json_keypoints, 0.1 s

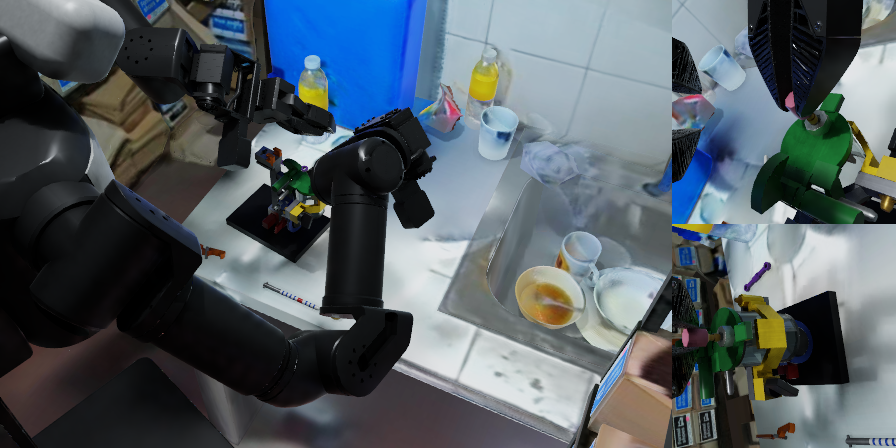R 446 -67 202, -3 71 -71, -100 -1 3, 13. L 512 -19 221, 66 -25 -70, -25 81 -53, 25. Camera -143 -708 1068, 46 46 -76, 71 -70 0
{"right": {"points": [448.7, -151.4, 286.8, 462.1, -66.6, 201.3, 429.1, -67.0, 202.2]}, "left": {"points": [432.7, 11.9, 305.5, 506.8, -0.3, 209.2, 518.0, -36.9, 233.1]}}

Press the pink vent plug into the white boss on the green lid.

{"right": {"points": [449.3, -151.4, 281.7, 456.1, -66.8, 196.2, 436.1, -67.0, 196.8]}, "left": {"points": [432.6, 11.8, 305.3, 506.5, 0.0, 208.8, 517.9, -37.3, 232.9]}}
